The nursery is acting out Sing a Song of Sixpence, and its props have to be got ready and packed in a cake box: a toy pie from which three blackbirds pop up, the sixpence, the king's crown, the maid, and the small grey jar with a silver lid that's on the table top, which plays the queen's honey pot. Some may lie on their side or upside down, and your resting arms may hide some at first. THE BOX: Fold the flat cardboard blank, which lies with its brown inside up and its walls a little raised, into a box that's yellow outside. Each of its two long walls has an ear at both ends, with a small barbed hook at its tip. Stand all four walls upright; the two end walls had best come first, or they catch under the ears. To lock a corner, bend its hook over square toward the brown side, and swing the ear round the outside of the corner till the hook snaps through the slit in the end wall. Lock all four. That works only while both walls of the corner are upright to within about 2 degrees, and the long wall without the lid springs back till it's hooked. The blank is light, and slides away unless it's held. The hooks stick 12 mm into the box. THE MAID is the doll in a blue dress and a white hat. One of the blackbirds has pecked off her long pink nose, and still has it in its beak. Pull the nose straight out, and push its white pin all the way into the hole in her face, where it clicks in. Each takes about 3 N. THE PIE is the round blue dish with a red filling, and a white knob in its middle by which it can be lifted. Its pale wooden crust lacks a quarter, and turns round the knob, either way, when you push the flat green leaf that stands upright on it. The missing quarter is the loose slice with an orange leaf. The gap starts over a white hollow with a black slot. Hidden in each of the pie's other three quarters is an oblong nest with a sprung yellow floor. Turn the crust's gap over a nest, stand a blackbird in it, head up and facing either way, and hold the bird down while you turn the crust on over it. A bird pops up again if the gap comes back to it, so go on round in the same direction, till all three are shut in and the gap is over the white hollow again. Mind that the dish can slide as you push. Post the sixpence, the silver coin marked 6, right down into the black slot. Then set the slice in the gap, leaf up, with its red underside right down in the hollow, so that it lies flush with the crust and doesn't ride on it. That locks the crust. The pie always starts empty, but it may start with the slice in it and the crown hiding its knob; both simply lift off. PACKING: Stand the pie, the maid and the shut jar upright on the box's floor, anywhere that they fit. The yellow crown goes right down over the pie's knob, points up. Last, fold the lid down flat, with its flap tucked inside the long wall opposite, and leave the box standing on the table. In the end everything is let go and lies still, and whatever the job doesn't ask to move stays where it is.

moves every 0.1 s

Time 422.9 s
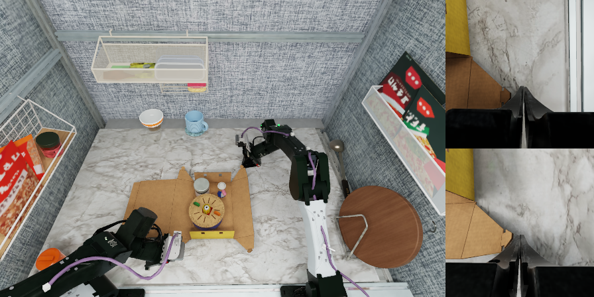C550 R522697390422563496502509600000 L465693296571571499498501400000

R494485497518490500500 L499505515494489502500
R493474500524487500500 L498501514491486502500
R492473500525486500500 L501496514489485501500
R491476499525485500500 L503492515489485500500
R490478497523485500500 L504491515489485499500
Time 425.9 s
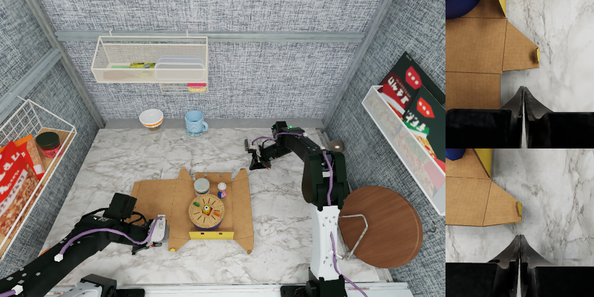C550 R531691385423564500496495600000 L452692307570572506505504400000

R504508499495504501500 L499506488496502500500
R504509499495504501500 L499506488495502501500
R502507498496502501500 L498506488495502501500
R500505498497501501500 L498506489495502501500
R498503498 L498506489495501501500
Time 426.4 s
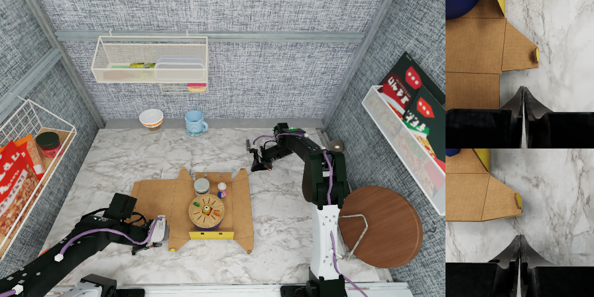C550 R533693385423564500499500600000 L452692307570572506504504400000

R498501499 L498505489495501501500
R498500500 L499505489496501500500
R498500500 L498505489496501500500
R498500500 L498505489496501500500
R498500500 L499504489496502500500
R498499500 L499504489496502500500
R498499500 L499504490496502501500
R498499500 L499505489496501501500
R498499500 L499505490496501501500
R498499500 L498505490496501501500
R498499500 L498505490496501501500
R498499500 L498505490496501501500
R498499500 L498504490496501501500
R498499500 L498505490496501501500
R498499500 L498505490496501501500
R498499500 L498504490496501501500
L498504490496501501500
L498504490496501501500
L498504490496501501500
L498504490496501501500
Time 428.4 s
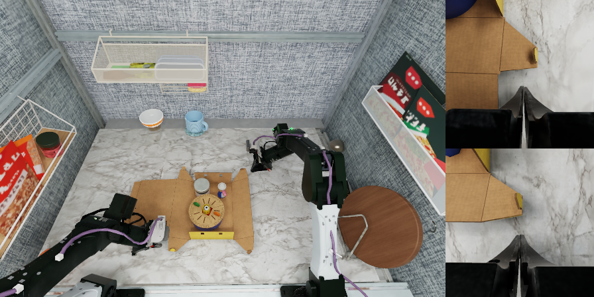C550 R532694385423563499499500600000 L452692306570572505504503400000

L498504491496501501500
L498504493497501500500
L499503495
L500503496
L500502497
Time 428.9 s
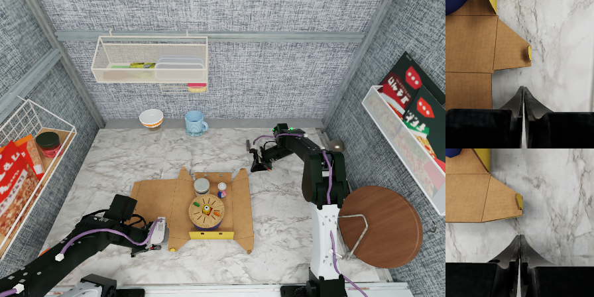C550 R532694385422563499499501600000 L451693304569572503503501400000

L500502497
L500501498
L501501498
L501501498
L501501498
L500501498
L500501498
L500501498
R497507499 L503509499
R493514497500501500500 L506516500499502500500
R491516497 L510517501
R488516495 L513512505
R485507499 L515504509504500499500
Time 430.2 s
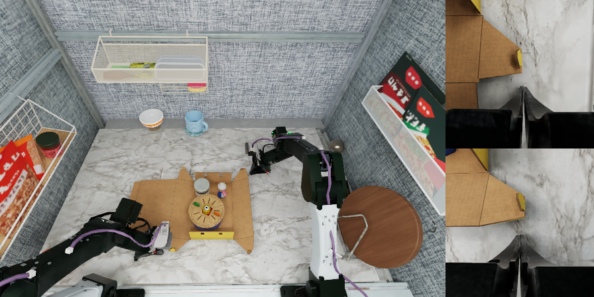C550 R531697384422563500501502600000 L454698302569572498500497400000

R484504500 L514500510504499499500
R486498501 L513497507503498500500
R489494502 L512494504502497501500
R490490503 L512492503502497501500
R491486506 L511490504503497501500
